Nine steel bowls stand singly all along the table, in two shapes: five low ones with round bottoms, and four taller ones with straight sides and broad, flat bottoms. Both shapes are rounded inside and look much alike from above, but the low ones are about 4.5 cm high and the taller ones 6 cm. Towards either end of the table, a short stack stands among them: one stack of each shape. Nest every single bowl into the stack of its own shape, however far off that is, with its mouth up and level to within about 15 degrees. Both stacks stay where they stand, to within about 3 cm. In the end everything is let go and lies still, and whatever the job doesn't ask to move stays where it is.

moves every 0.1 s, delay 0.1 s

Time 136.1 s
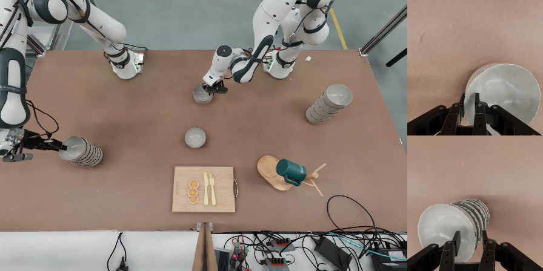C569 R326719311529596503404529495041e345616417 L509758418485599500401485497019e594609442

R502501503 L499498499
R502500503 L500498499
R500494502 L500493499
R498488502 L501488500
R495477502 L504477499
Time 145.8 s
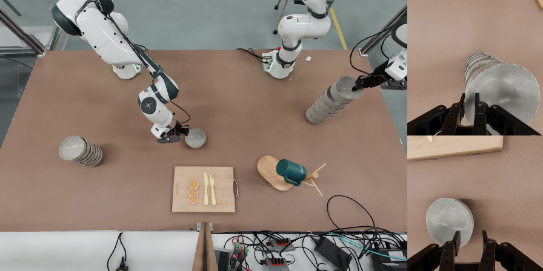C569 R469749342528596503404528496041e388619415 L686699386485599505401485497019e640599484

R511517496 L498506499501499504490
R511515495 L499508498501499504490
R509511495 L500507498501499504490
R507509496 L500508498500499503490
R506509496 L501507497
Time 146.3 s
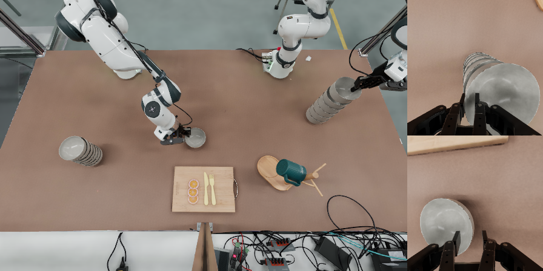C569 R471755342527596504404528496041e390623412 L685700386483598505402483496019e641599483

R506509496 L500508497
R506507496 L499506498
R506507497 L498507499
R506506497 L498506500
R505505497 L498505500
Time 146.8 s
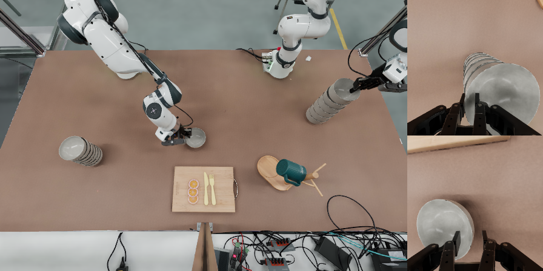C569 R472757342528596504404528496041e391624411 L686702386483598505402483496019e641599482

R504503497 L499504500
R504502496 L499502499
R504501496
R504501496
R504501497
R503501497
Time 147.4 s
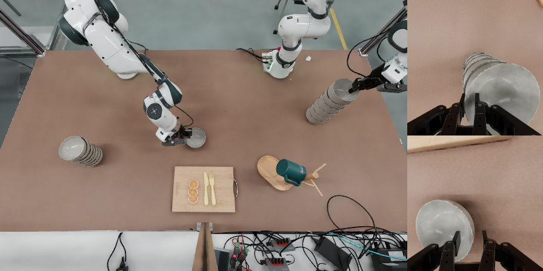C569 R472758342528596504404528496041e391625410 L685703386482598505402483496019e641599482

R503501498
R502501498
R502501498
R502501498 L499500498
R502501499 L499500498
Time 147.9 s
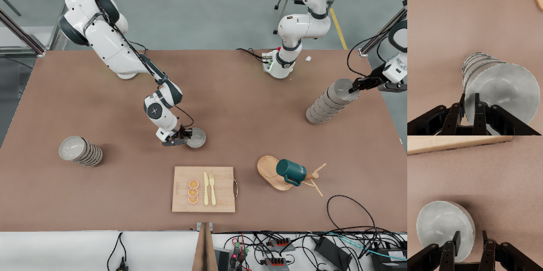C569 R473758342528596503404528496041e391625410 L685703386481598504402481495019e641599482

hold
hold
hold
hold
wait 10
R499499501500500500460 L500500500501500500522
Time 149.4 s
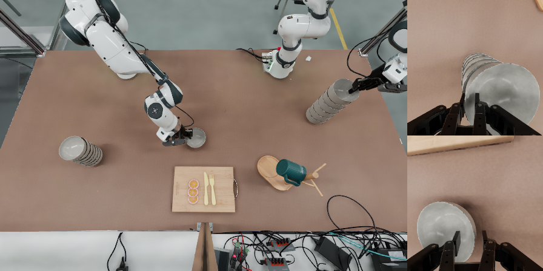C569 R473759341528596502404528496041e392625410 L685703386481598504402481496019e641599482

R499499501500500500460 L500500500501500500522
R499499501500500500460 L499500501501500500522
R499499501500500500475 L499500501501500500514
R499500502500500501485 L498501502
R499500502500500501485 L497501503
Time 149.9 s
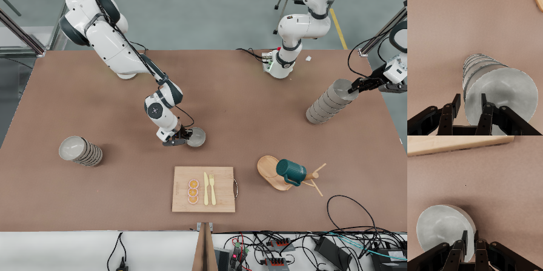C569 R473758341528596502404528496014e392625410 L686703385481598504402481496041e641599481

R499500502500500501485 L497502503
R499500502 L497502503
R499500502 L497502503
R499500502 L497502503
R499500502 L497502503
R499500502 L497502503
R499494501 L498496503
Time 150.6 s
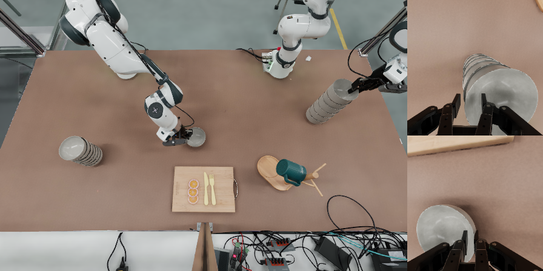C569 R473758341528596502404528496014e392625411 L686703385481598504402482496041e641599481

R498489501 L499490502
R494479500 L502478501
R490468499 L505468500
R480459497 L505463499
R472454496 L504463499
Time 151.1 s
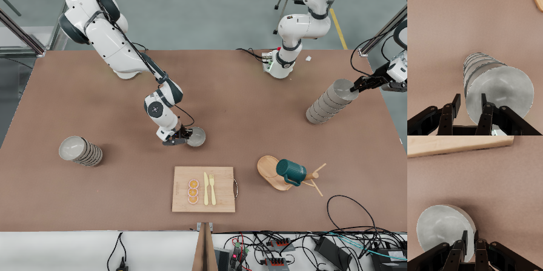C569 R473755341527596502404527496014e391624412 L687699386481598506402481495041e641599481

R464455496 L502464500
R459458498 L500466501
R458462499 L500464501
R460464501502498497490 L500462501
R462466502502498496490 L499464502
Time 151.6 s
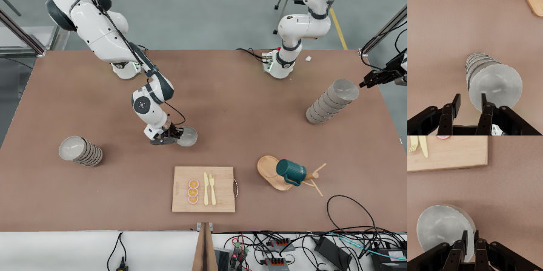C569 R460742336524597500403524497014e385616418 L689688385481598506402482496041e641599481

R463466502502498495490 L499468502
R464467502502498495490 L497478503
R464467502502498496490 L496486503
R464468501502498496490 L495491504
R464469501501498495490 L495493504
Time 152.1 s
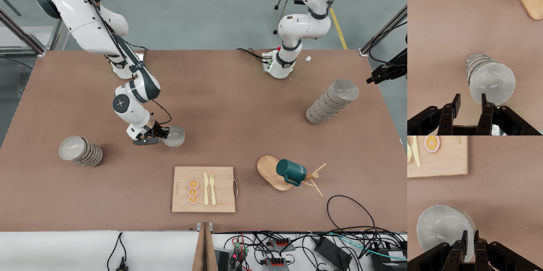C569 R444733333524597501403524497014e379610423 L690681384482598506402482496041e641599481

R464470500501498495490 L495493504
R463471500501498495490 L495493504
R462472499501498495490 L495493504
R462472498501498495490 L495493504
R462473498500498495490 L496494504
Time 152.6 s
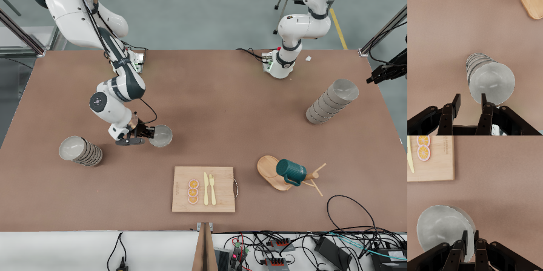C569 R429725330524597502403524498014e374607428 L690680384481598506402482496041e641599481

R463473498500498495490 L497494504
R463474498500498495490 L498496503
R464474498500498495490 L499498503
R464474497500498495490 L499500503
R465474496500498494490 L499501502
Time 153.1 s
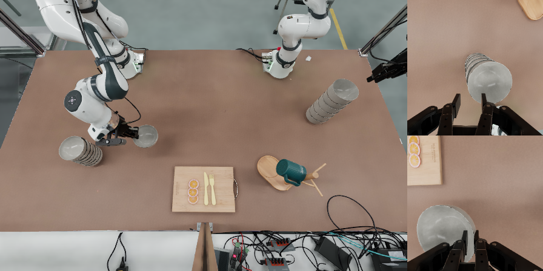C569 R412719327523597502403523498014e370604432 L689679384481598506402481496041e641599482

R465474495500497494490 L499501502
R466474493500497494490 L499501502
R466475491500497494490 L499501502
R466475490500497494490 L499501502
R466476490499497494490 L499501502
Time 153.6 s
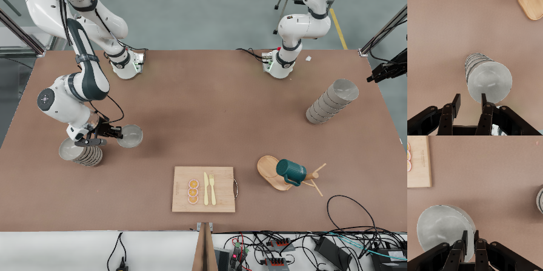C569 R395713325522597503403522498014e367603435 L689679384481598506402481496041e641599482

R465476490499497494490 L500501503
R465477490499497494490 L500501503
R465477490499497494490 L500501503
R465478489499497494490 L500501502
R465479488499497494490 L499502502
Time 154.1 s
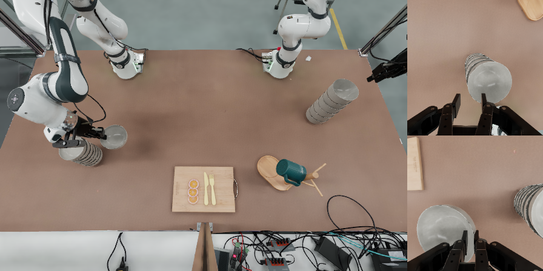C569 R378708322522597503403523499014e364603434 L689678384481598505402481495041e641599482

R464481487499497494490 L499502502
R464483485499496494490 L499502502
R463486483499496494490 L499502502
R463489481499496495490 L499502502
R462491480499496495490 L500502502
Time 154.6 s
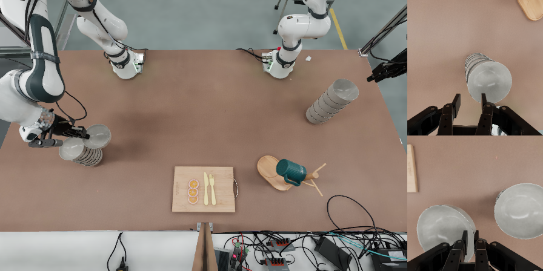C569 R362702320523597502403523499014e360603434 L689678385481598505402481495041e641599482

R461493480499496495490
R460494480499496495490
R459495479499496495490
R458497479499496495490
R458499479499496496490
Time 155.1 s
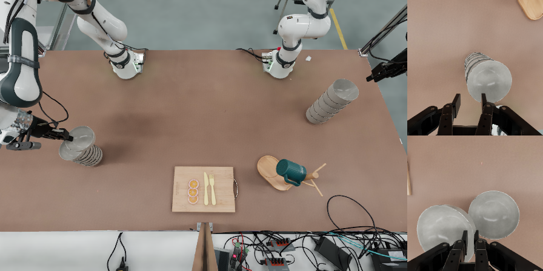C569 R346700317524597502403524500014e356606430 L689679385481598505402481495041e640599483

R460503480499495496490
R465505481499495496490
R472506483499495496490
R479509484499495496490
R485510486499495496490
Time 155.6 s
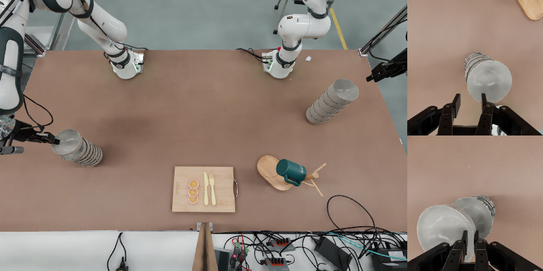C569 R331701313524597503403524500014e351610424 L689679385481598505402481495041e640599483

R489509488499495496490
R491508489498496496490
R493505490498496496490
R494505491498496496490
R496506490498496497490
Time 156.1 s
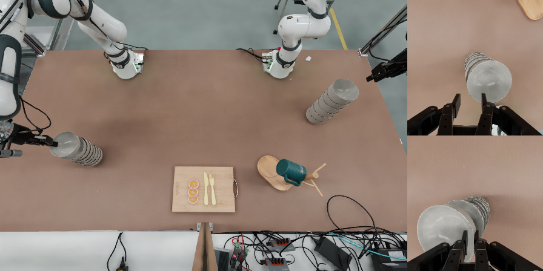C569 R327705312525597504403525500014e350612420 L689679385481598505402481495041e640599483

R497507490497496497490
R498508490497495497490
R497506490497495497490
R498504490497496497490
R498502489497496497490
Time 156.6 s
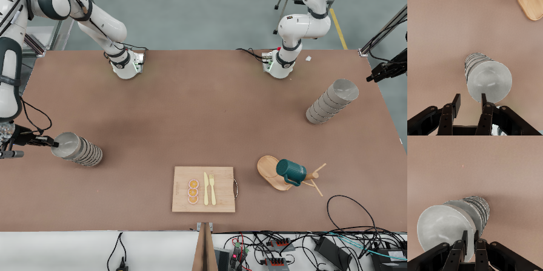C569 R327707312525597505403525500014e349613420 L689679385481598505402481495041e640599483

R498501489496496497490
R498500489496496497490
R498500489496496497490
R498500489496496497490
R498500490497496497490
R498500490497497497490
R498500490497497497490
R498500490497497497490
R498500490497497497490
R498500490497497497490
R499500490497497497490
R501501491497498497490
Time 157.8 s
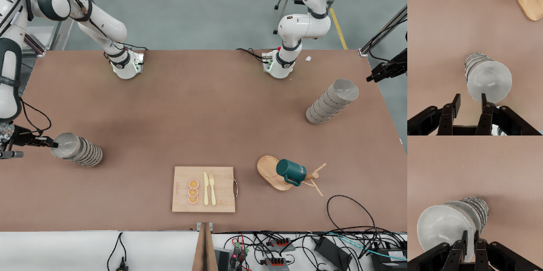C569 R326708312525597504403525498014e349613419 L689679385481598505402481495041e640599483

R504500493498499497490
R506499495498499497490
R507498496498499497490
R507498496498500497490
R507498496498500497490
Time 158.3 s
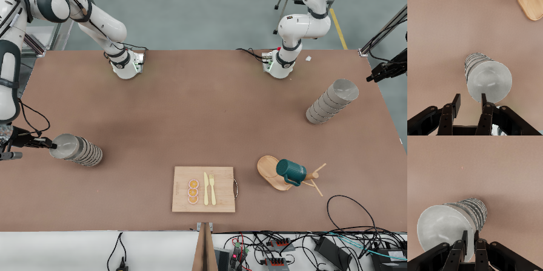C569 R325708311525597504403525496014e348614418 L689679385481598505402481495041e640599483

R507498496499500497490
R507498496499500497490
R507498497499500497490
R507499497499500497490
R507499497499500497490
R507499497499500497490
R509502498500501496490
R511506498501501495490
R511509498501501495490
R511510498501501495490
R510508497501501495490
R509505497500501496490
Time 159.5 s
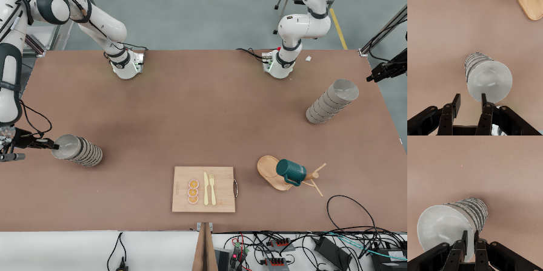C569 R325711311526597505403526497014e348615417 L689679385481598505402481496041e640599483

R509501496499501496527
R509498497499501496527
R509497497499501496527
R508497497499501496517
R508498498499501496500
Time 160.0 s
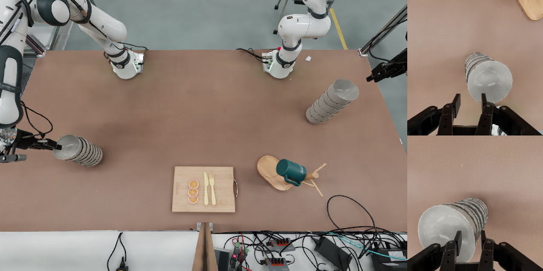C569 R325712310526596506404526497039e347616416 L689679385481598505402481496041e640599483

R508499498499501496500
R509499499499501496500
R509499499499501497500
R509499499499501497500
R509499499499501497500
R508499499499501497500
R508499499499501497500
R505494499500501497500
R503489499
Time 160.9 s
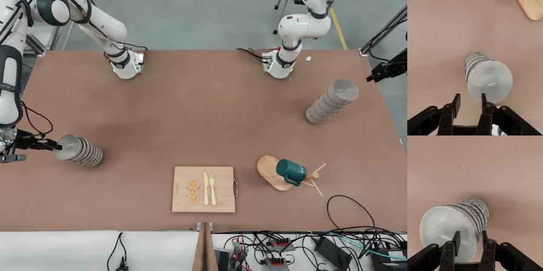C569 R326712310527596505404527497041e347616416 L689679385481598505402481496041e640599483

R500478499
R497469499
R497466500
R497466500
R498468501
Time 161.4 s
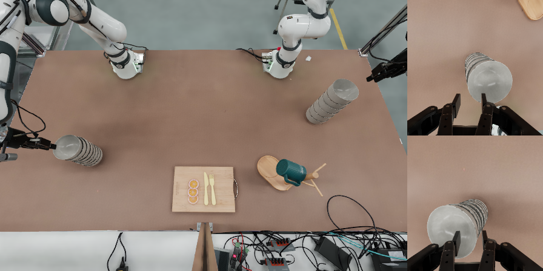C569 R324705309527596505404527497041e347616416 L689679385481598505402481496041e640599483

R499469502
R499468502
R498466502
R498469502
R499473502
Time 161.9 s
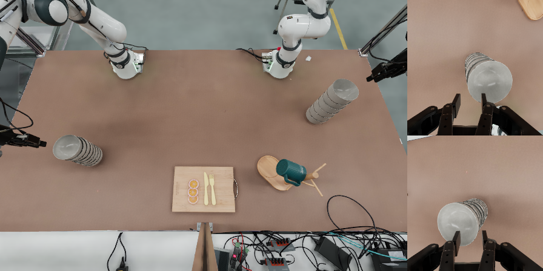C569 R322693309528596504404528496041e346616417 L689679385481598505402481496041e640599483

R500482502
R502491502
R503496502
R503499503
R503499503
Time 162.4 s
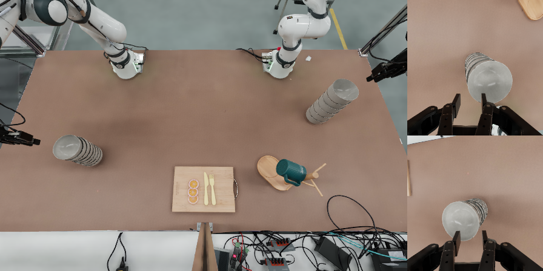C569 R321688308528596504404528496041e345616417 L689679385481598505402481496041e640599483

R503499502
R503499502
R503499502
R503499502
R503499502
R502499501
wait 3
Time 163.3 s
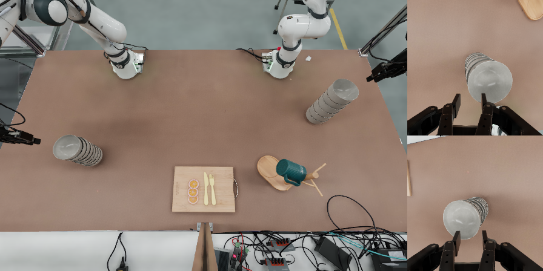C569 R321688309529596505404529498041e345616417 L689679385481598505402481496041e640599483

hold
hold
hold
hold
hold
hold
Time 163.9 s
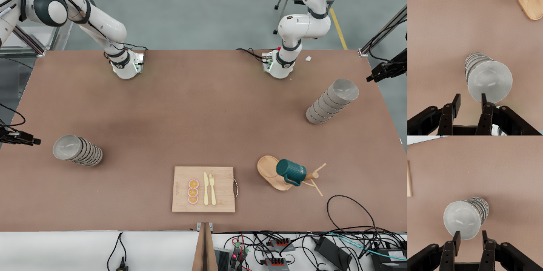C569 R321688309529596505404529498041e345616416 L689679385481598505402481496041e640599483

hold
hold
hold
hold
hold
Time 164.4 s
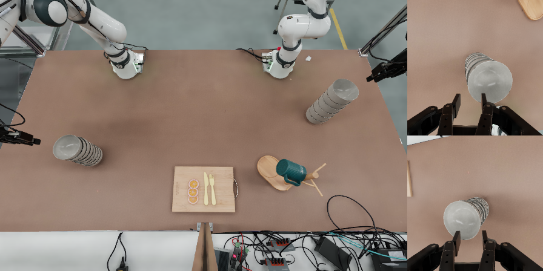C569 R321688309529596505404529498041e345616416 L689679385481598505402481496041e640599483

done
